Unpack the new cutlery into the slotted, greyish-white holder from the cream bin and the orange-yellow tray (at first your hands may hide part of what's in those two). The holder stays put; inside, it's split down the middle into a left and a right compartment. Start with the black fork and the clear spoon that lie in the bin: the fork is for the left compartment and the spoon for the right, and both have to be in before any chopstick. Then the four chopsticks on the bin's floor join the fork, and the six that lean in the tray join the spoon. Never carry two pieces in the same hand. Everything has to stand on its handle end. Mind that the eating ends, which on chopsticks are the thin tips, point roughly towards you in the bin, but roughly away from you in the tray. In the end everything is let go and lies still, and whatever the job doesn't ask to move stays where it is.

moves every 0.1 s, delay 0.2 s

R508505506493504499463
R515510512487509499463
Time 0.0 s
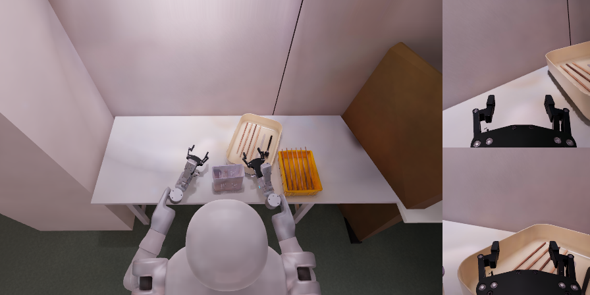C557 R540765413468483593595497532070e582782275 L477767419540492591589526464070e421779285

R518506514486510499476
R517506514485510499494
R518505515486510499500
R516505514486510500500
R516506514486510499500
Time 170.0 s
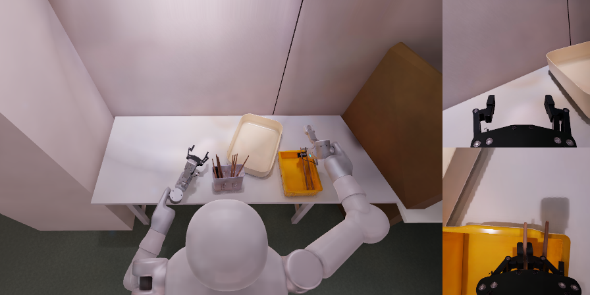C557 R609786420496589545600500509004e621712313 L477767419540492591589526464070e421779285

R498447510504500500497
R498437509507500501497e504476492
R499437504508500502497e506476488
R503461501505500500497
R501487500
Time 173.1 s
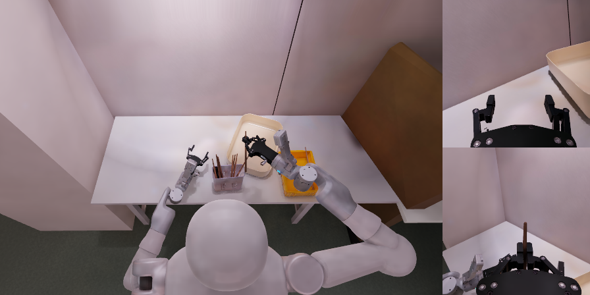C557 R522694384424499565565507576004e632707289 L477767419540492591589526464070e421779285

R493499497509493506497
R496502500504496503497
R499504501
hold
hold
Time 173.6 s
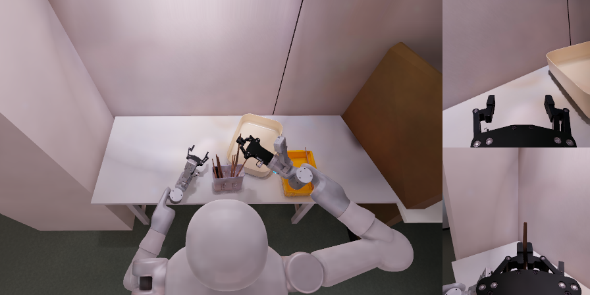C557 R518692381418483554555501584004e632709292 L477767419540492591589526464070e421779285

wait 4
R501515501
R501530502499500501497
R502530502497500501497
R502530501497502501497
R502533502498504501497
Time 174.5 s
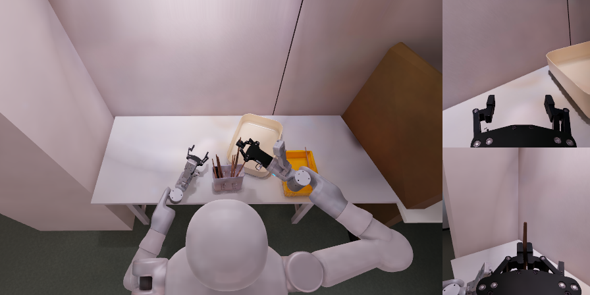C557 R518699382418482554555501584004e632710292 L477767419540492591589526464070e421779285

R501539501497503501497
R501528501498502501497
R500529501498504501497
R501533501498507501497
R500539500496507501497
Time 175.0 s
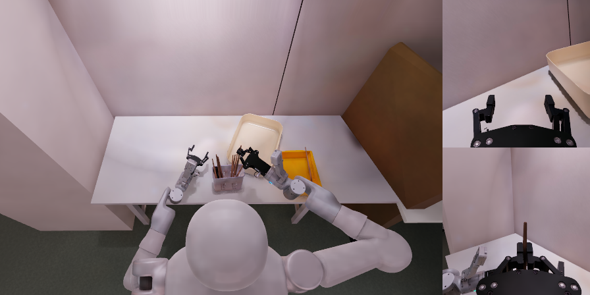C557 R520714383422481559560504580004e632713293 L477767419540492591589526464070e421779285

R499526499497504501497
R499526499498505500497
R501531501498508501497
R499531499497507501497
R498530499497508500497
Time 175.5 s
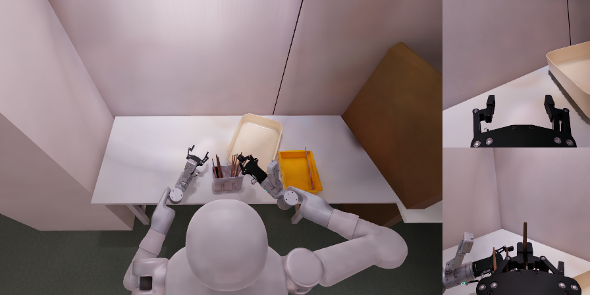C557 R521729384431482570570507571004e630716296 L477767419540492591589526464070e421779285

R499531500497510501497
R498528499497509501497
R498523499498507500497
R499516499499504500497
R499512499498503500497
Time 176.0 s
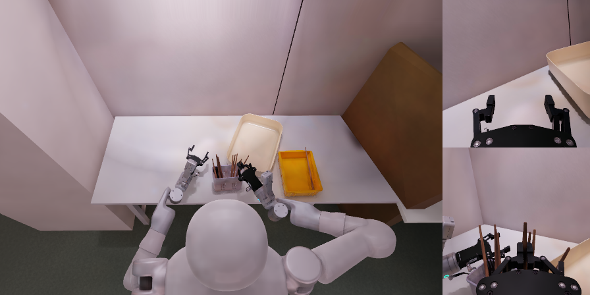C557 R522743384444484581581510558004e627721303 L477767419540492591589526464070e421779285

R501505501499502500514
R501501502500500500512
R508495506500499500522
R515490510500500500514
R517477509497501497508
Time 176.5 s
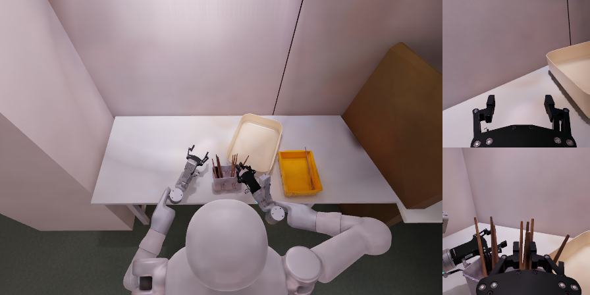C557 R522747384446485583582511556017e626723304 L477767419540492591589526464070e421779285

R513469506493500494500
R517460507491499493488
R523459511488499491488
R527462513489499490492
R525466514490498490500
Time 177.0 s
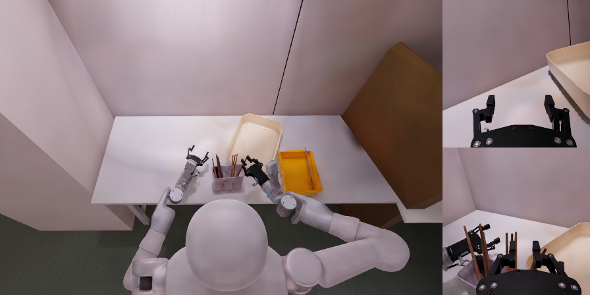C557 R530738388444505583583513555020e632715293 L477767419540492591589526464070e421779285

R516479510495500494500
R506485505
R501497500
R500498500
hold
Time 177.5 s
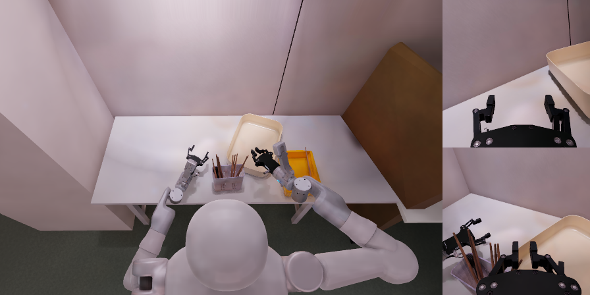C557 R538728392444521580583510555016e634711285 L477767419540492591589526464070e421779285

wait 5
R503503503499500499500e500500501
R511510512497502497500e499499504
R523520525494505493500e498499510
R534531535491507489500e496498515
R544537541489509487500e495498518
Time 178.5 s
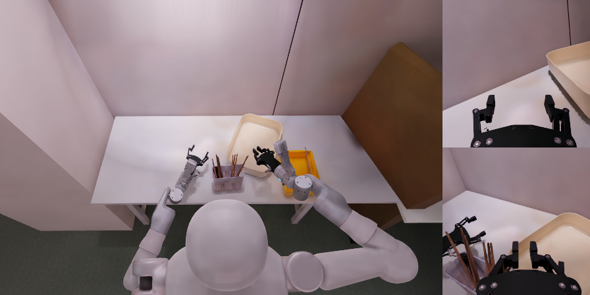C557 R543732396448528581585508552016e633711287 L477767419540492591589526464070e421779285

R554542542487510486500e493498520
R562544540485511485500e492498522
R568544536483513485500e491498523
R569541529482513486500e490499524
R569537521482513487500e489499523
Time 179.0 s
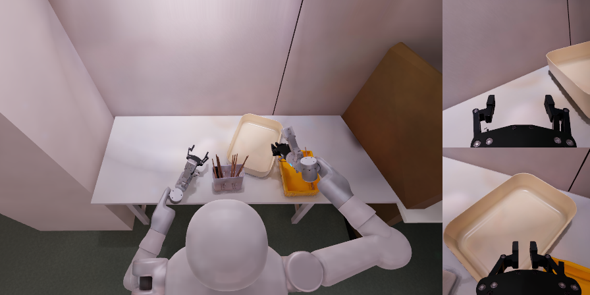C557 R573754415475559576594497534016e630710297 L477767419540492591589526464070e421779285

R566533513483513489500e489499521
R559528505484512491500e489499519
R551523499484511492500e490500517
R541518496487509494500e491500515
R529512496491506496500e493500510
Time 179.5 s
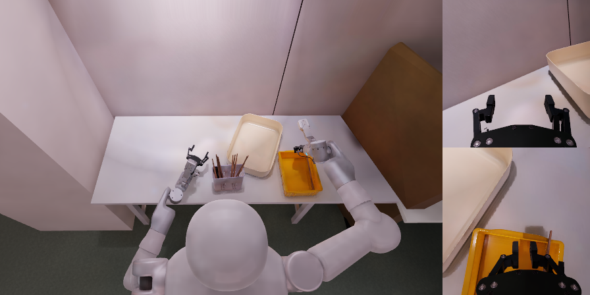C557 R603768419501582558598487516016e626709306 L477767419540492591589526464070e421779285

R518508496494504498500e496500506
R506504499497502499500e498501504
R501503500
R500503500
R501502499
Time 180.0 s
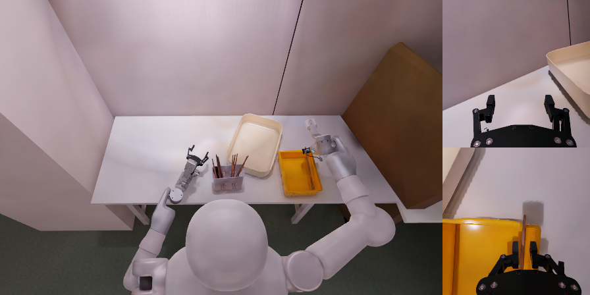C557 R614772418509588547598484510016e623709310 L477767419540492591589526464070e421779285

R501502500
R501502500
hold
hold
hold
hold
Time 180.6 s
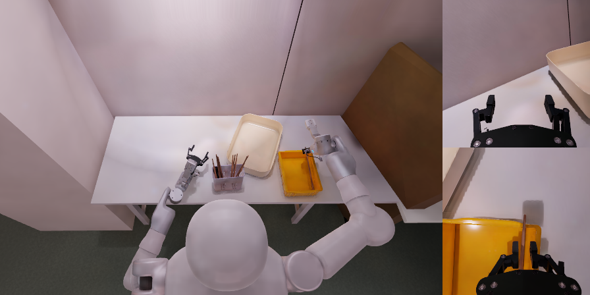C557 R614772418509588547598484510016e623709311 L477767419540492591589526464070e421779285

R501512504
R502525508500501500500
R503531504
R504529500
R504521499
R503515499e499497502
R501507500500500500485e499495501
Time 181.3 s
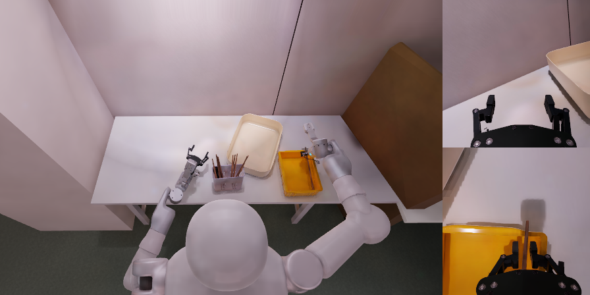C557 R615783420510588547598485509016e621712313 L477767419540492591589526464070e421779285

R501499501501500500485
R500497502501500500494
hold
hold
hold
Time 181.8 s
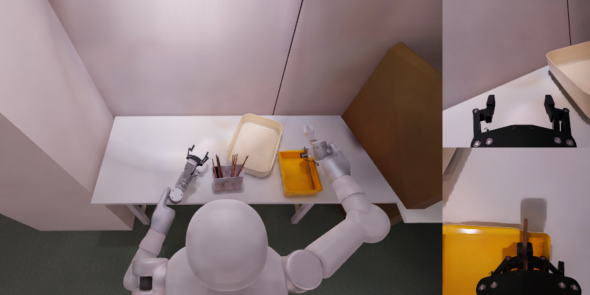C557 R616786420510588547598484509004e621711313 L477767419540492591589526464070e421779285

hold
hold
R499492503
R499485506
R498464510503500501497
R498447511505500501497
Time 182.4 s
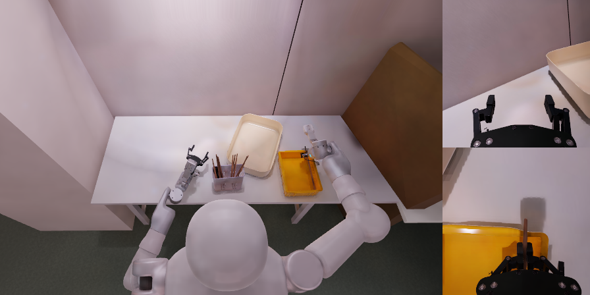C557 R616784420510588546598484509004e621710313 L477767419540492591589526464070e421779285

R499437509507499501497e503475492
R500437505508499501497e505475489
R502460502505500500497
R501486501
hold
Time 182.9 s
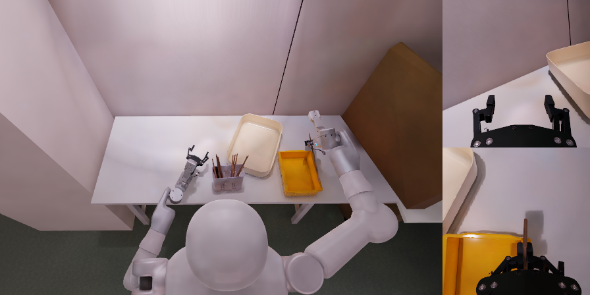C557 R615759424508584554598485508004e622702311 L477767419540492591589526464070e421779285

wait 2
R488493494503497502497
R476485489506494505497
R480484490505495505497
R474479488507494506497
R462473483510492508497
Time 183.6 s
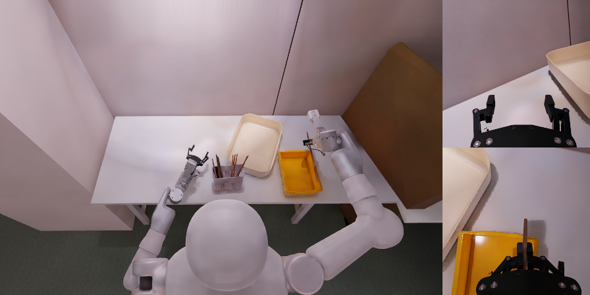C557 R609755421503581558598488513004e625702306 L477767419540492591589526464070e421779285

R459469480511491508497
R459469480511491508497e511501475
R458468480511491509497e509501477
R459468480511490508497
R459469480511490508497
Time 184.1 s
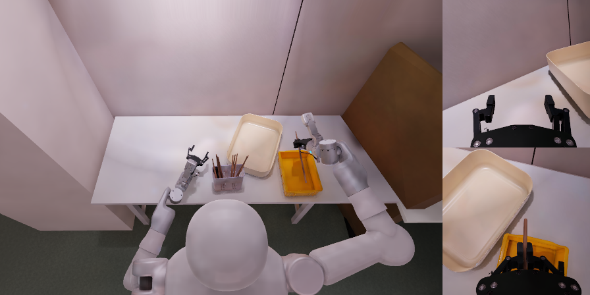C557 R589741413483569570597498526004e630703294 L477767419540492591589526464070e421779285

R459469480511491509497
R458469479510491509497
R458469479510490508497
R458469479511490508497
R459469479511491509497
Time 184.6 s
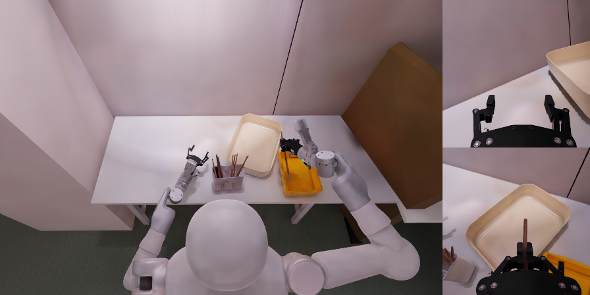C557 R567726403461551577590505543004e633706286 L477767419540492591589526464070e421779285

R458470479510491509497
R458470479510490508497
R458469478511490508497
R458469479511491508497
R459473479510490508497
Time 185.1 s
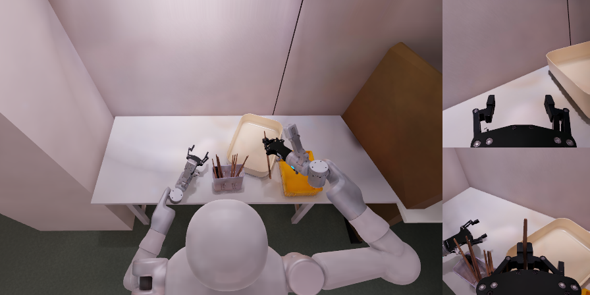C557 R545711393442528576580508559004e634707284 L477767419540492591589526464070e421779285

R461475480510490508497
R468480484510490508497
R471483485510490508497
R479489490509491508497
R482493491509490507497
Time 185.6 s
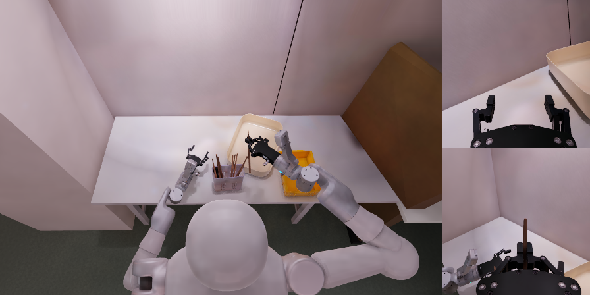C557 R525696384427502568568506573004e633706287 L477767419540492591589526464070e421779285

R489497496508491507497
R493499498508492507497
R498503500504496503497
R499505501
hold
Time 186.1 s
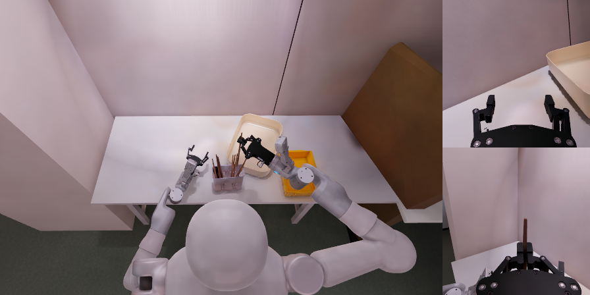C557 R518692381418482554555500584004e632706291 L477767419540492591589526464070e421779285

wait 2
R501516501499500500497
R501530502
R502530502
R502530501498502501497
R503534502498503502497
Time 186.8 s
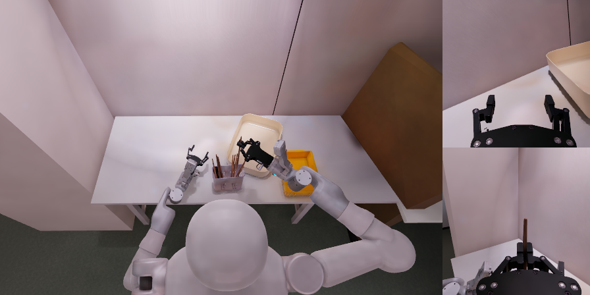C557 R519699381418483554555500584004e632708292 L477767419540492591589526464070e421779285

R502539501497503501497
R501529501498502500497
R500528500498504500497
R501532502498506501497
R500538500497506501497
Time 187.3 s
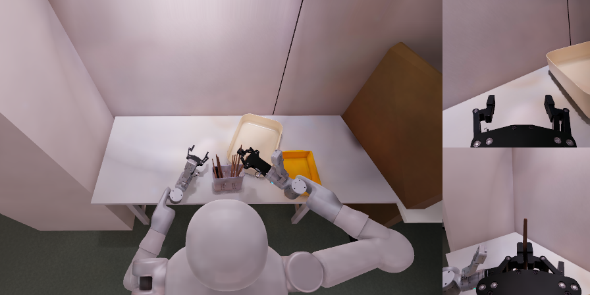C557 R520714383421483559559503580004e632710293 L477767419540492591589526464070e421779285

R500526499498504500497
R499527499498505500497
R501531501498508501497
R499532498497506501497
R499529499498507500497
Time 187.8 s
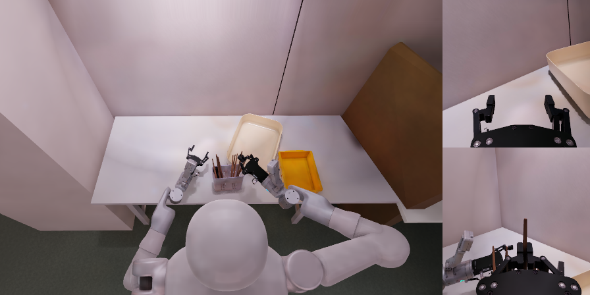C557 R521729384429483569569505572004e630713296 L477767419540492591589526464070e421779285

R500531500498509500497
R499528499497508500497
R499524499497507500497
R499515499499504501497
R499511499499502501497
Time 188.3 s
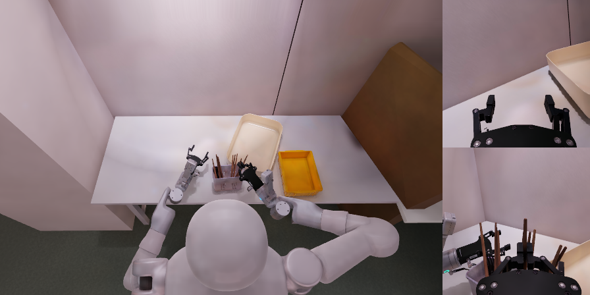C557 R522743385441485579579507561004e627717303 L477767419540492591589526464070e421779285

R502506500499501500514
R502501500500500500512
R509495502500500500520
R514490504500500500512
R517478503498501498517
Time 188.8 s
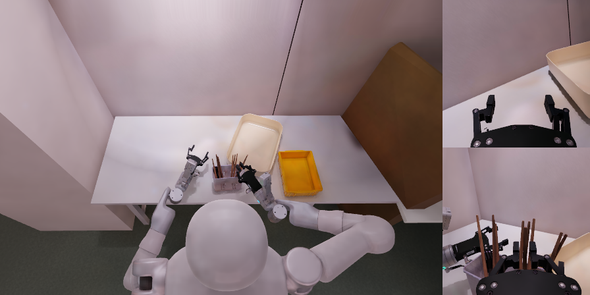C557 R522746384443486581581508559016e626719304 L477767419540492591589526464070e421779285

R517468501496501497512
R522458504495500496521
R527457508494499494515
R531457510494500494523
R532460511494501494516
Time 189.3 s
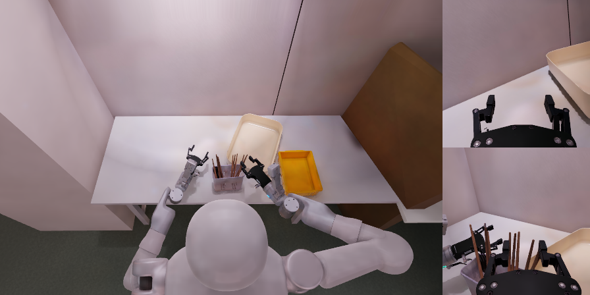C557 R531736385441499581580509559045e632713290 L477767419540492591589526464070e421779285

R525467509496500495515
R520474508497500496507
R511486504
R504491502
R501497500
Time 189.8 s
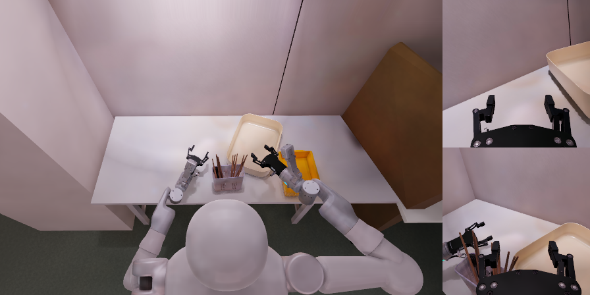C557 R543723389441514579581509558068e635712277 L477767419540492591589526464070e421779285

R501498500
R501498500
R500498500
R500498500
hold
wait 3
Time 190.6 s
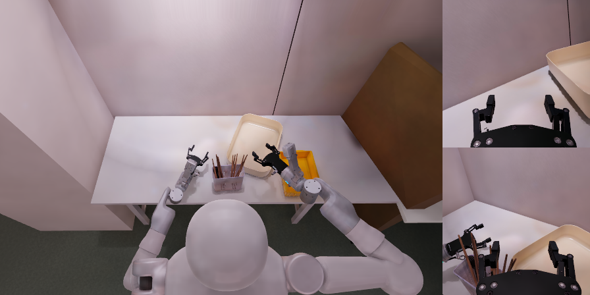C557 R543722389441514580581508558069e635712276 L477767419540492591589526464070e421779285

hold
hold
hold
hold
hold
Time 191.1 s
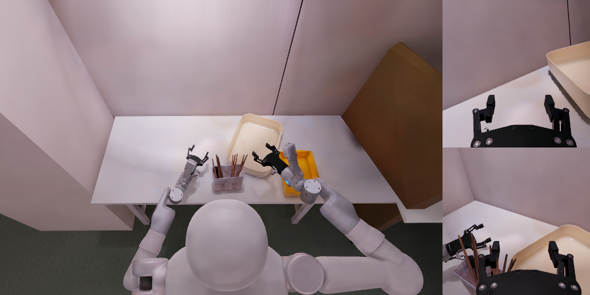C557 R543722389441514580581508558069e635712276 L477767419540492591589526464070e421779285

hold
hold
hold
hold
hold
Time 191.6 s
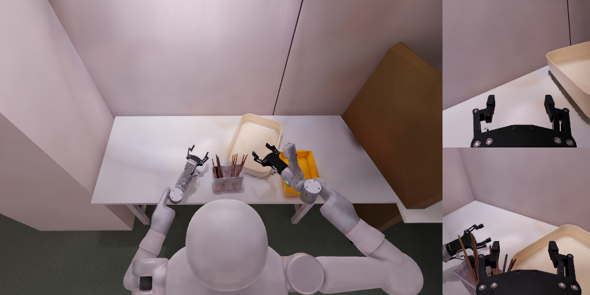C557 R543722389441514580581508558069e635712276 L477767419540492591589526464070e421779285

done
